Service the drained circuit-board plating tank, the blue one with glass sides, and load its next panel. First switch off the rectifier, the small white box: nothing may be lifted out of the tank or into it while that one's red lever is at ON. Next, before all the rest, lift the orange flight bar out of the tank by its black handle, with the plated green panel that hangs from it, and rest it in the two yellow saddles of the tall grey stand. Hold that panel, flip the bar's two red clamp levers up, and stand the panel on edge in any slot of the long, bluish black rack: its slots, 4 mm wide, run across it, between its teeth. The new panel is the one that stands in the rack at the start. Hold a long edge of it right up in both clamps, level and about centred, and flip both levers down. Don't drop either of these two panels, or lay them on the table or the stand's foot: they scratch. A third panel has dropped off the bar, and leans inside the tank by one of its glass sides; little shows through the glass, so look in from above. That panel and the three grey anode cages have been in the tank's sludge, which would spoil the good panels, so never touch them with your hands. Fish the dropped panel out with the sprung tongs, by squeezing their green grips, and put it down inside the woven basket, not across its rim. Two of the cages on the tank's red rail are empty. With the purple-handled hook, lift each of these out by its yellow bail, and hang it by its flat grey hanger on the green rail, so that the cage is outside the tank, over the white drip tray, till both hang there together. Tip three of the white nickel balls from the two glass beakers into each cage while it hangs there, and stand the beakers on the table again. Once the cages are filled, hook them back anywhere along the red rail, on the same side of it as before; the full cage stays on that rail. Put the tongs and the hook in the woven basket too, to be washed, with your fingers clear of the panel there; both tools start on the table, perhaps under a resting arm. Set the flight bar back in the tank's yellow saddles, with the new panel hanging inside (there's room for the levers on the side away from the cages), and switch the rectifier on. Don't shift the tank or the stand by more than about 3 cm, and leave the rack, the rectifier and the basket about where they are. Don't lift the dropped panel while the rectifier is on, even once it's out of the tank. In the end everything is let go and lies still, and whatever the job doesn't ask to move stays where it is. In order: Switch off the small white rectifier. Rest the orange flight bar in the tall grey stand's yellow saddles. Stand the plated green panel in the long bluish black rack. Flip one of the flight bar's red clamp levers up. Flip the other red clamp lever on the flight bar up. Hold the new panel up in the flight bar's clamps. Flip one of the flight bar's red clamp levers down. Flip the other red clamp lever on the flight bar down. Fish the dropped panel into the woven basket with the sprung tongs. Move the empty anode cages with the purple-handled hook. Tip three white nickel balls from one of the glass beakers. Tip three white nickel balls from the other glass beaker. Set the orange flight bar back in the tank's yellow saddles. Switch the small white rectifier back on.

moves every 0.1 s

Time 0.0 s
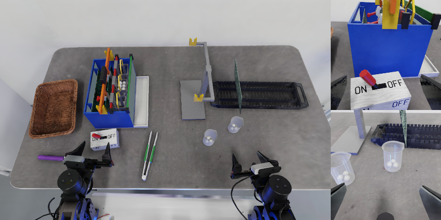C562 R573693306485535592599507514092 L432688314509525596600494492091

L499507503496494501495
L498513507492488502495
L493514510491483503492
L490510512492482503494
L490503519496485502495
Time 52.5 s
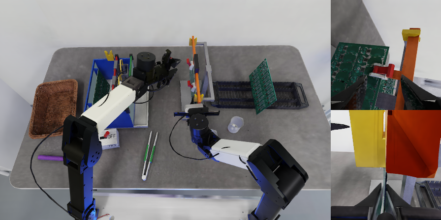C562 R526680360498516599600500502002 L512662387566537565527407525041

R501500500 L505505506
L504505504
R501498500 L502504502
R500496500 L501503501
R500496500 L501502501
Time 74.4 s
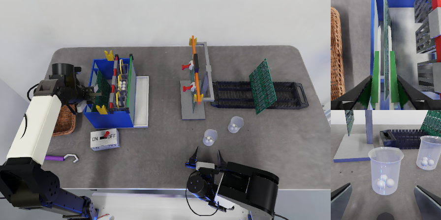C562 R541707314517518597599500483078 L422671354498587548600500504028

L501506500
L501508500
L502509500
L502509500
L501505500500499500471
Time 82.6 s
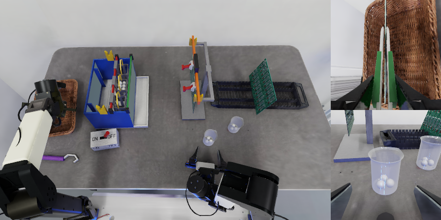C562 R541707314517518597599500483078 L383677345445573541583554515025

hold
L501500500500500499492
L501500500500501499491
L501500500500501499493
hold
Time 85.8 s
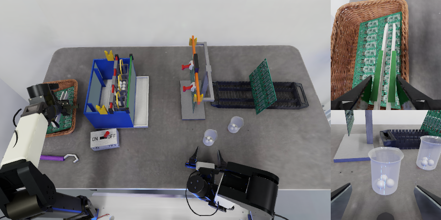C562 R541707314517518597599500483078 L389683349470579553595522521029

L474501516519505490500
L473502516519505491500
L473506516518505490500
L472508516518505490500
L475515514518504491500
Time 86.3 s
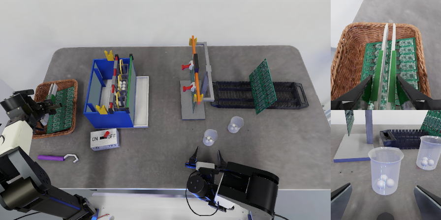C562 R541707314517518597599500483078 L373686356486564575598497521029

L478521512517504492500
L485517510513504494500
L493516507509503496500
L498516505506503498500
L501519503503502499500
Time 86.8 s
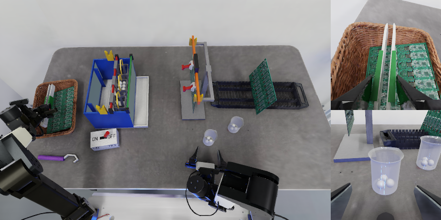C562 R541707314517518597599500483078 L367696359492554584597486518029

L502514502
L501511501
L501510501
L502511500
L503510500
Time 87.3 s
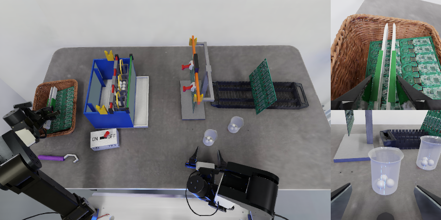C562 R541707314517518597599500483078 L366702360492553584597486518029

L503509500
L502508500
L502508500
L503507500
L503504500501502499517
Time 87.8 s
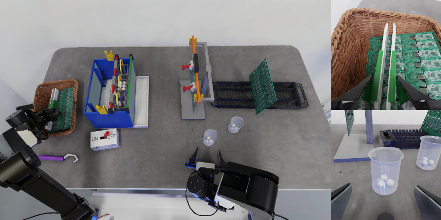C562 R541707314517518597599500483078 L366705360492553584597486518032

L503502500501502499517
L503501500501502500510
L503502500
L503502499
L503503499
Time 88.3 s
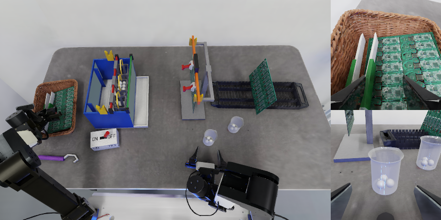C562 R541707314517518597599500483078 L367704360493552585598486517045

L502503499
hold
hold
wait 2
L500496499
L500492498
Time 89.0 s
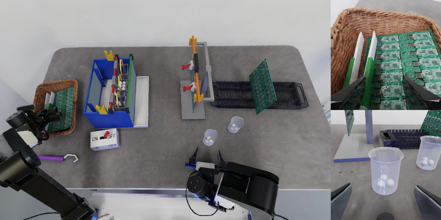C562 R541707314517518597599500483078 L367704360493552585598486516045

L500489498
L500489498
L500485497
L500479496
L500468493499499499500
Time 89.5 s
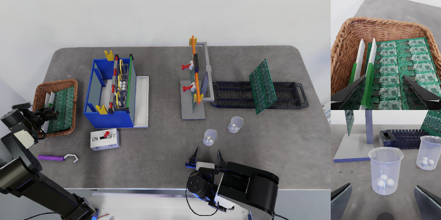C562 R541707314517518597599500483078 L367697358493553585598486516045

L501460489498498498500
L504467482494493494500
L507479476490489489500
L507493473488486487500
L507499473487485487500
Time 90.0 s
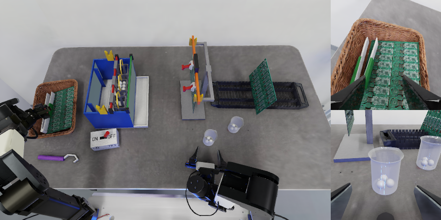C562 R541707314517518597599500483078 L369685349489563577593478530045

L506503474487485487500
L506504475488485487500
L506506476488485488500
L506507476488485488500
L506508476488485488500
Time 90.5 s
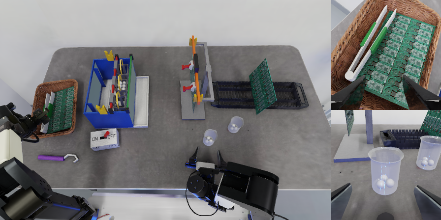C562 R541707314517518597599500483078 L372689337488579561578470554045

L507509476488485488500
L507509476488485489500
L507509476488485489500
L507509476488484489500
L507509476487484489500
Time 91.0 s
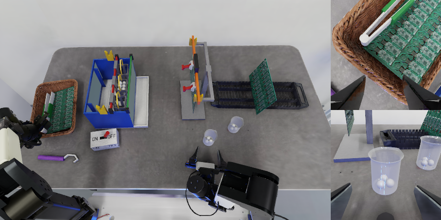C562 R541707314517518597599500483078 L376694327492590542559470575045

L506510475487485489500
L506510475487485489500
L507511476487485489500
L507511476487485490500
L507511476487485490500
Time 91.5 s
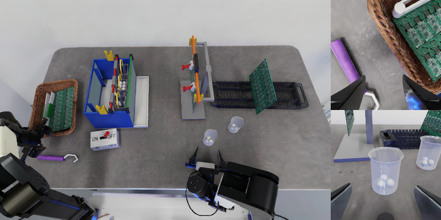C562 R541707314517518597599500483078 L379700316502597523536478591045

L507511477486485490500
L504506485491490494500
L504505486492491494500
L504505486491490494500
L505506485491490494500
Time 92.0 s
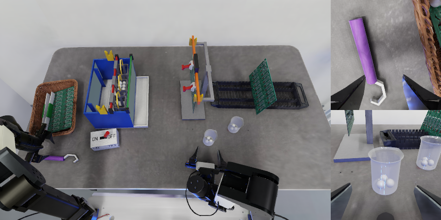C562 R541707314517518597599500483078 L382704310511599511519488597045

L503503489493494496500
L502502490494495497500
L502502490494495497500
L502503489494494497500
L502503490494494497500
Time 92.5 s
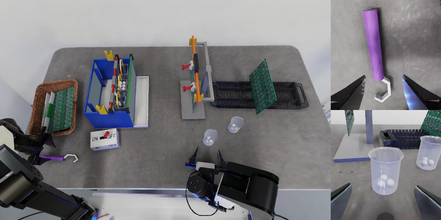C562 R541707314517518597599500483078 L383706307516599505511493599045

L503503490494494497500
L503502490494495497500
L502500492495497498500
L501499494496498499500
L500498495497499500500
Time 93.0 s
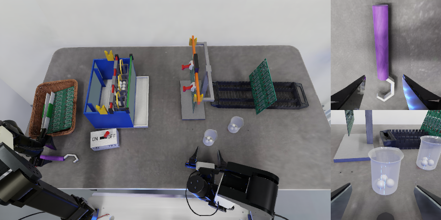C562 R541707314517518597599500483078 L383707306519598502507496600045

L500498495
L500498495
L500498495
L500499497
hold
hold
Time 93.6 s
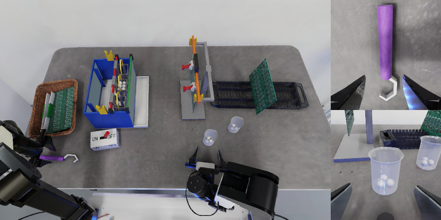C562 R541707314517518597599500483078 L383707304519598500506499600045

hold
L501508501
L501515502500499500500
L501515502
L501513502
L501512502
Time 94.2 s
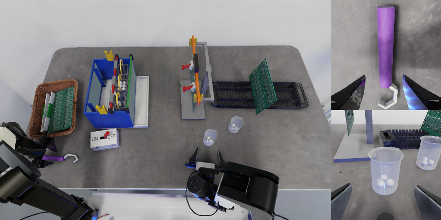C562 R541707314517518597599500483078 L383711305519598500505499600045

L501512502
L501509502
L501508501
L501509500
L501510500
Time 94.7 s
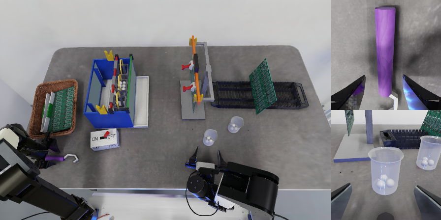C562 R541707314517518597599500483078 L384716305519598500505499600045

L501509501
L501505501500500501460
L501503501500500501460
L501501500500500500468
L501501500501500500483
